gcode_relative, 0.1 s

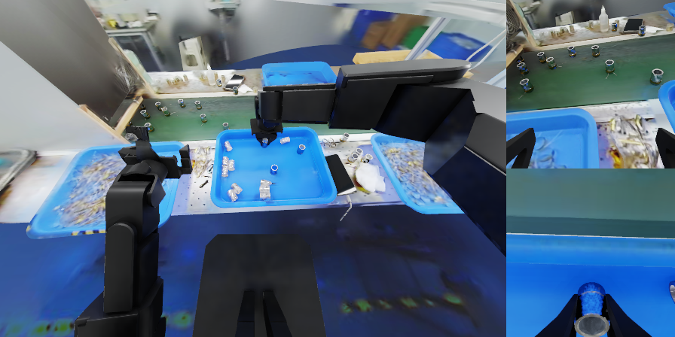R 575 -18 24, 0 -1 -100, 8 -100 1, 22. L 467 262 129, 94 9 -32, 5 -99 -13, 99. Base. Camera 219 23 442, 50 0 -87, 0 -100 0

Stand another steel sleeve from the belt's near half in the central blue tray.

T1 G91 G1 X-0.1 Y0.2 Z-0.8 A0.1 B0.0 C0.1 S42.0
